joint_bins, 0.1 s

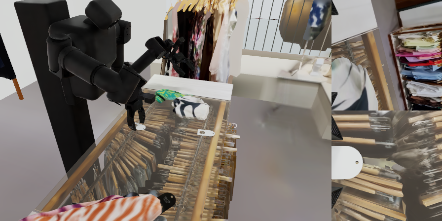R joints 95 -163 -52 -140 -151 -53 -71, 202 -10 5, 10 -2 -99, -20 -98 0, 70. L joints 3 7 46 -130 -30 47 -91, 382 431 147, 76 -33 -56, -39 -92 1, 103. Camera 660 -958 759, -26 81 -53, 95 30 0

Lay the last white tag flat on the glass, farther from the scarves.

127 128 128 127 128 127 127 172 128 128 128 128 128 128 128 255
